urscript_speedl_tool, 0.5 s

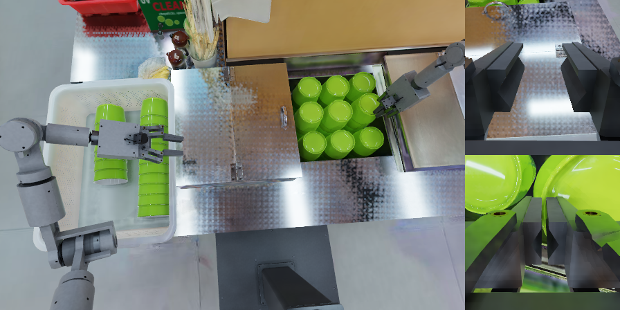R 546 882 394, 0 100 0, -38 0 93, 3. L -158 705 210, 87 49 4, 3 4 -100, 29. Camera 950, 0 97 25, 100 0 0

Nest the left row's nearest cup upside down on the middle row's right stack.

speedl(in_tool([0.000, 0.002, 0.031, 0.00, 0.00, 0.00]), a=5) # right
rq_move(255) # right
speedl(in_tool([0.000, 0.000, 0.000, 0.00, 0.00, 0.00]), a=5) # left
rq_move(154) # left
